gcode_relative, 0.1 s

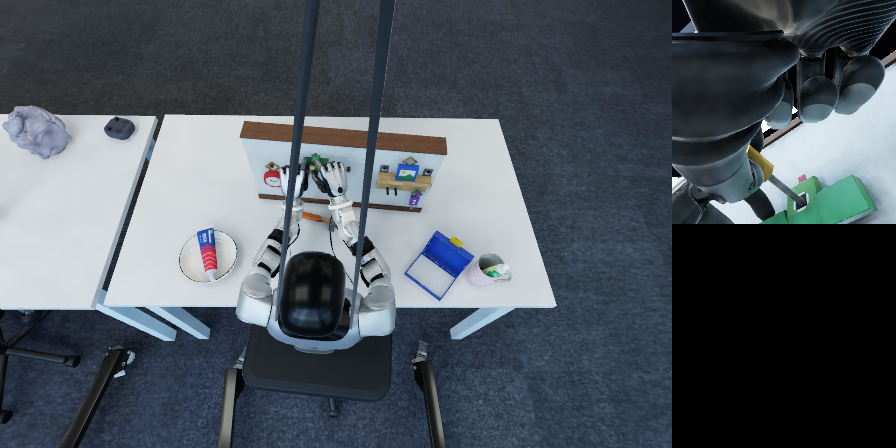R 415 58 273, 39 92 -11, 37 -4 93, 12, tips -41 79 126, -38 105 126, -32 75 77, -47 78 73, -57 81 60. L 454 84 240, 91 -42 3, 2 13 99, 18, tips 14 81 129, 12 112 129, 14 81 76, 29 84 75, 42 84 66. Camera -196 -47 1057, 48 3 -88, 9 -100 2

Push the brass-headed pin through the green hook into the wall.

T1 G91 G1 X1.4 Y0.1 Z-1.0 A0.0 B0.0 C0.0 S0.0
T2 G91 G1 X0.0 Y0.0 Z0.0 A0.0 B0.0 C0.0 S0.0
